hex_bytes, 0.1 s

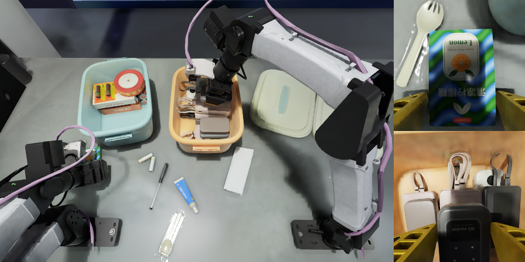R 40 455 396, -32 94 13, 6 -11 99, 60. L -350 591 184, -10 88 47, 98 0 20, 80. Camera 608, 0 87 49, 100 0 0

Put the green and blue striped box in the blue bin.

7F17FD8377F07FD7FBCA780480280380080080039E
